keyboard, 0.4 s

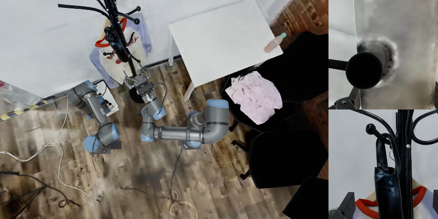R -160 907 425, -51 -26 82, 85 0 53, 88. L -722 1963 532, -42 86 28, -54 1 -84, 79. Camera 2160, 2 98 20, 100 -2 0

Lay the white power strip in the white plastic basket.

L> d2 f38 w2 q1 x40
